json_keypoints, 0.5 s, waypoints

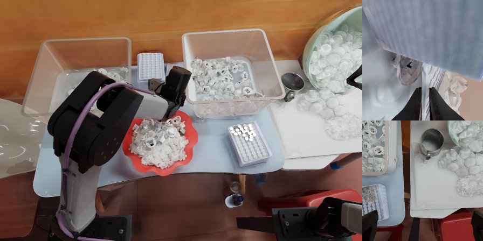R 274 -353 314, 47 0 -88, 2 -100 1, 89. L 477 56 30, 79 -15 -60, 59 -6 80, 7. Camera 23 78 652, 44 -4 -90, -4 -100 2
{"right": {"points": [217.9, -352.5, 419.7, 273.3, -298.1, 313.1, 275.5, -407.6, 314.6]}, "left": {"points": [382.9, 74.6, 102.0, 485.4, 55.4, 41.1, 469.4, 57.0, 19.6]}}

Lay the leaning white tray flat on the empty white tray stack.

{"right": {"points": [217.8, -352.5, 419.8, 273.1, -297.9, 313.2, 275.4, -407.4, 314.6]}, "left": {"points": [381.4, 78.0, 108.9, 487.3, 54.1, 56.6, 477.5, 60.7, 38.4]}}
